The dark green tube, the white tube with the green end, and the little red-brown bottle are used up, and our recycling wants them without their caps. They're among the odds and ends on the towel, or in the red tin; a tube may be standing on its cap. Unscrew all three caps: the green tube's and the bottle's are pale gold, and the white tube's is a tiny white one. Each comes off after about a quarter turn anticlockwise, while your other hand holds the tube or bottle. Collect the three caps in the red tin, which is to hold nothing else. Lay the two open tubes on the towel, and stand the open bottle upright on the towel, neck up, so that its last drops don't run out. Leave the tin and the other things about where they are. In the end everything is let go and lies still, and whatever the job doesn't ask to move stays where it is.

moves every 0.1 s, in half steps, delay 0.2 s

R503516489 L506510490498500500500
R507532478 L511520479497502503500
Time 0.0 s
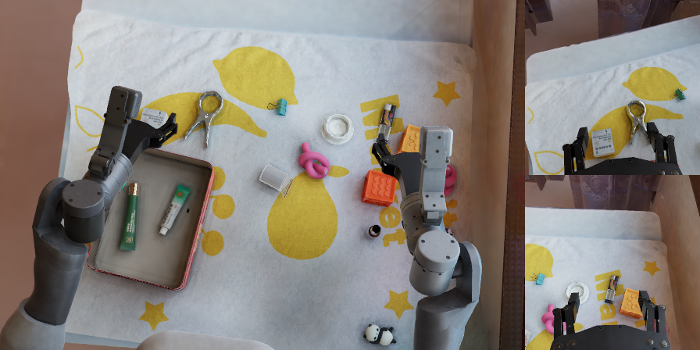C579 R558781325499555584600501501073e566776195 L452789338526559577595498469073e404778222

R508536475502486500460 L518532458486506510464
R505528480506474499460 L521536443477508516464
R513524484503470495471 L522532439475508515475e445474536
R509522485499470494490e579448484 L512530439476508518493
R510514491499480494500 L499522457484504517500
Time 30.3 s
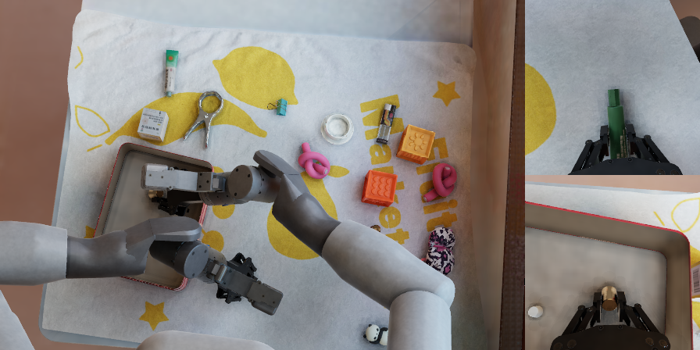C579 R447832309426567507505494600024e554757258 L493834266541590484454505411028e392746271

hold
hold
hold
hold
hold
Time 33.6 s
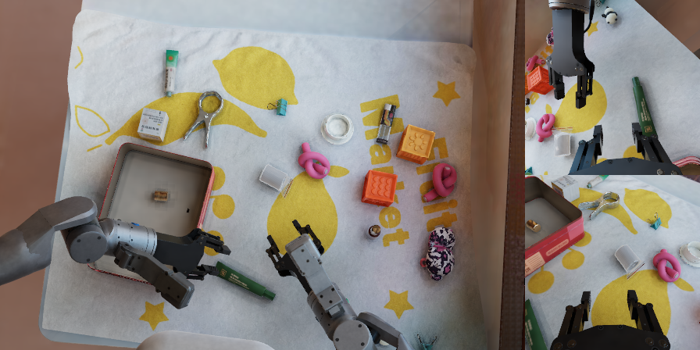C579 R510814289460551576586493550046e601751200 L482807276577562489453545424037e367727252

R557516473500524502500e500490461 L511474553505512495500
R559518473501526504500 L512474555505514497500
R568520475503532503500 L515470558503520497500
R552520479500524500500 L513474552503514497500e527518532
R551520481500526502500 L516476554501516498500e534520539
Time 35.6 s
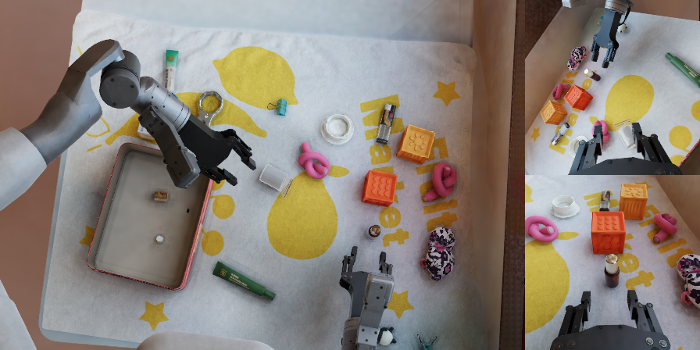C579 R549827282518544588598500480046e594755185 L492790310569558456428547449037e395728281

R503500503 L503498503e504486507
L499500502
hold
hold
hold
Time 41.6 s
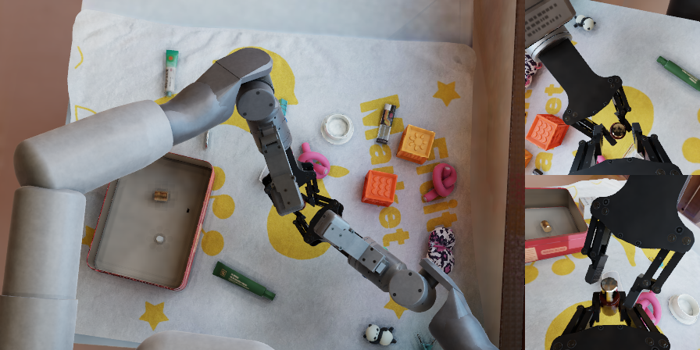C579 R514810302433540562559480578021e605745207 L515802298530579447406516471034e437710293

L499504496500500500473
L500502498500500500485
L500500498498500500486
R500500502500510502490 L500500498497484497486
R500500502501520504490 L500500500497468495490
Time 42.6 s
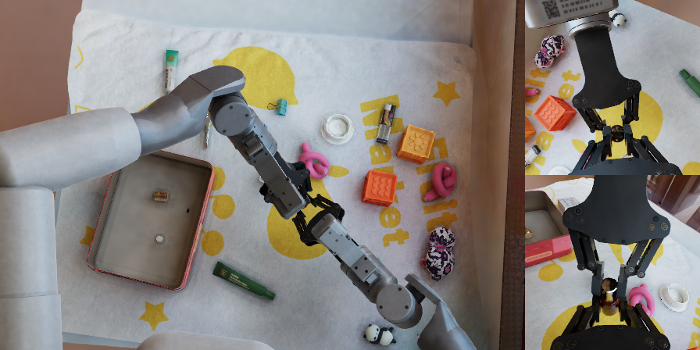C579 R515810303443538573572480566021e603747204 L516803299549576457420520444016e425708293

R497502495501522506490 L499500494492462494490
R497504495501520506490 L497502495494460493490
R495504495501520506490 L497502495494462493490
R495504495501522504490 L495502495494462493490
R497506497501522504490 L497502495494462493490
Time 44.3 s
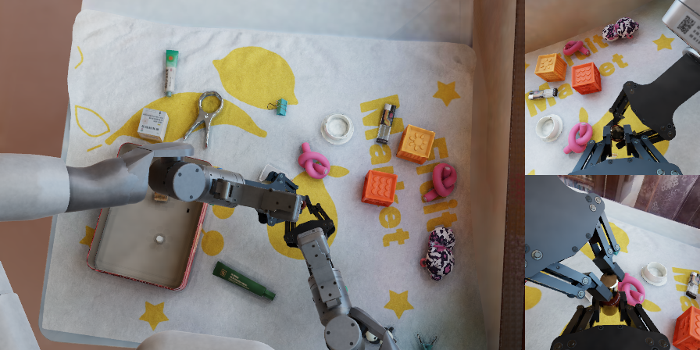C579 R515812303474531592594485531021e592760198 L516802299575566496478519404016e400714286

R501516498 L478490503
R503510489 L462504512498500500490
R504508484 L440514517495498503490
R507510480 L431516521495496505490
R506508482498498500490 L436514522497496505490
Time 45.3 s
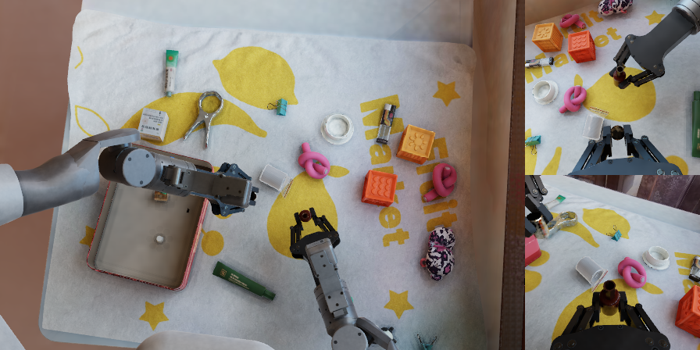C579 R518818298474533591594489532021e593759195 L494804303573568494479514403016e386713278

R510518475491500504490 L431524519499494504490
R506520476493498504490 L433530519499492504490
R507522478493498504490 L435536519501492506490
R509526479493498504490 L437540514500492506490
R507526480493498504490 L446548514501490506490e483524482
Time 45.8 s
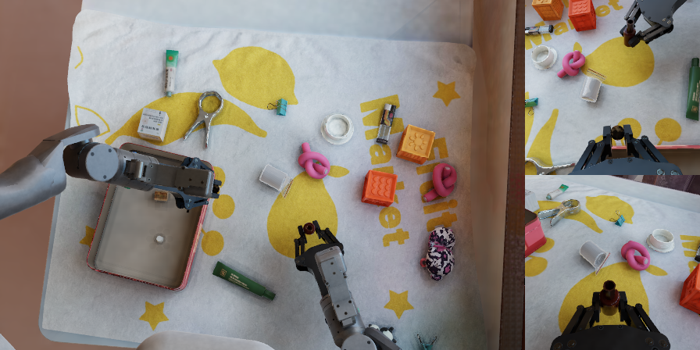C579 R520822293471538588594495533021e595756193 L478810307570571497483512402016e379713272

R508528482492498502490 L452554512501490506490e488528484
R505524486492498502490 L461552510501490504490
R504516491 L475532508501494504490
R502512493 L488530503
R501512496 L495532503500496502490
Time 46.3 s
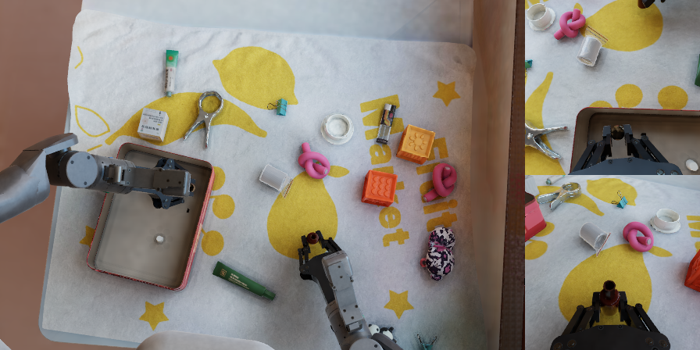C579 R521828289469542585594500534021e596755193 L466821310567574503490513401016e377717269

R499512496 L498534500
R497508497 L498526500500498502490
R497506497 L499522502
R497506497 L499518502500498502490
R497506497 L498518500
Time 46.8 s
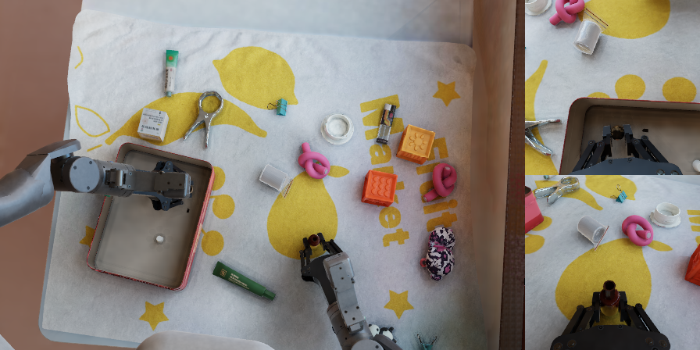C579 R522830289469543585594500534021e595756193 L465828311566575505492513401016e378720270

R497506497 L498516500500498502490
R497506497 L498518500
R497504497 L498512500
R498502499 L498506500e497510497
R496500499 Le497508495
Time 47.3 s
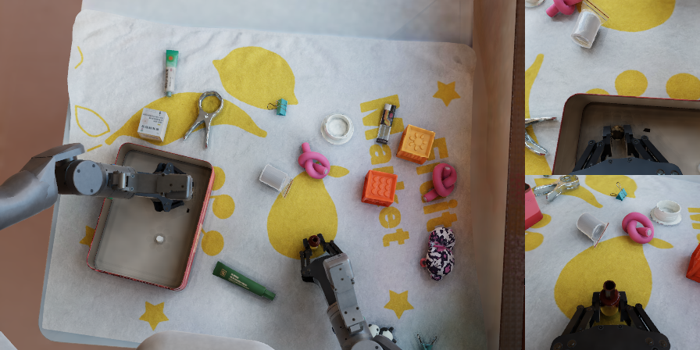C579 R522831289469543585594500534021e595756193 L465832311565576506493513401016e380722271

R496500499500498500520 L499502502500498500516
R498500499500498500520 L499502502500498500516
R500500500500500500517 L499500502500498500513
hold
hold
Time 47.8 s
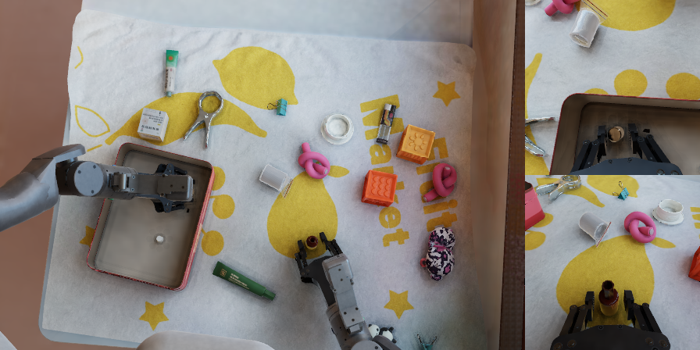C579 R522832288468543585594500535038e595756192 L465832311565576506494513401029e379723271

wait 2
R505486478 L498490500
R512474456 L494480500
R513474435 L492472502
R511480427 L492472502
R505490447 L496480501
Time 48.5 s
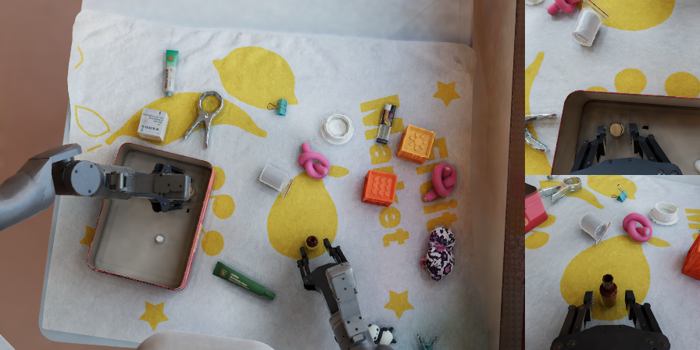C579 R523828283469542585594500534040e598753191 L464830311565576506494513401030e378722269

R507492455494500500500 L492474502
R511486452491502498500 L484464502
R515478471489502497500 L477456506504504501500
R518472498487504497500 L473454507506506500500
R524458531491504498500 L475458506
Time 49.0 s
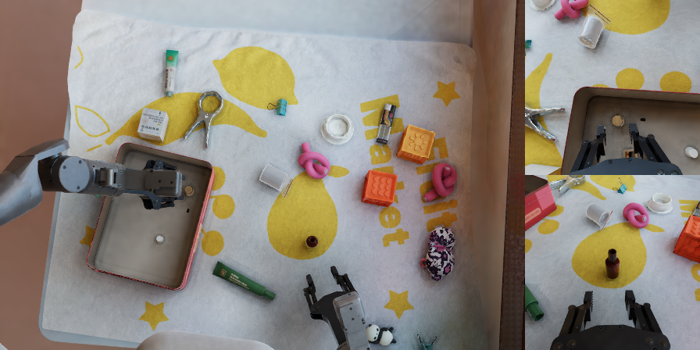C579 R526824271470546584594500534040e602744187 L461823311565576506494513401030e374718266

R521454544 L478464503
R520456547500500500500 L484470502502502501500
R511474528 L490482502
R516464539509496504500 L488472503
R522450554515492509500 L482460501500502502500
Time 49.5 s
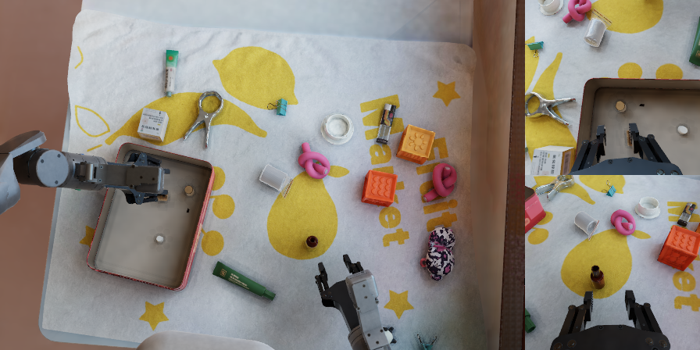C579 R531816277472552581595502531040e607736190 L455815312564576507492516402030e370714260

R523464544511496503500 L487468505
R513488517 L499486504
hold
hold
hold
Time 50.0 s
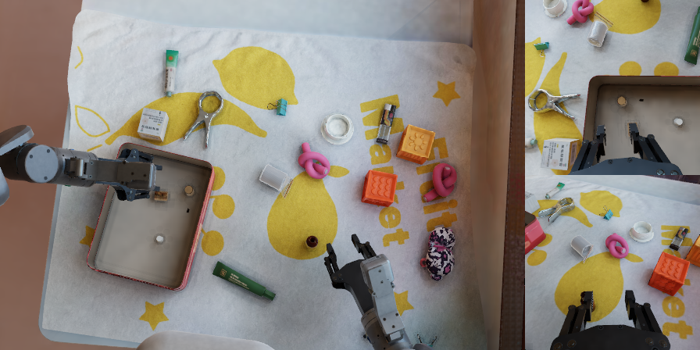C579 R534809284468545583594503535040e609732192 L452810312564577507491516402030e368712256

hold
hold
hold
hold
hold
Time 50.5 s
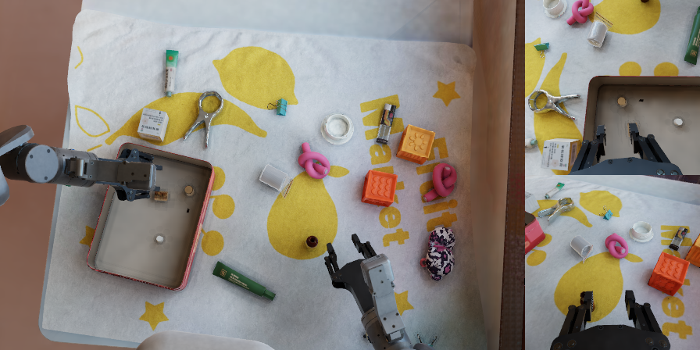C579 R534809285468545583594503535040e609732192 L452810312564577506491516402030e368712256

hold
hold
hold
hold
hold
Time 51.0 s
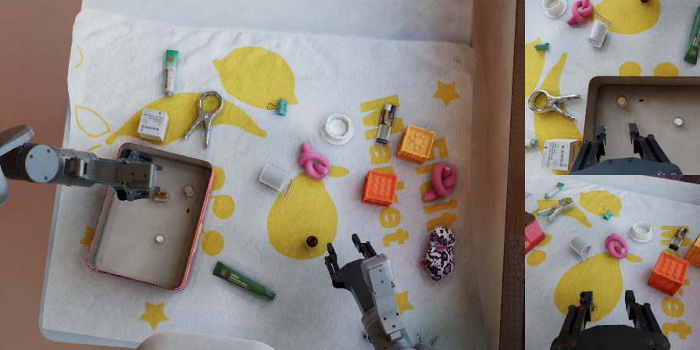C579 R534809285468545583594503535040e609732192 L452810312563577506491516402030e368712256

done
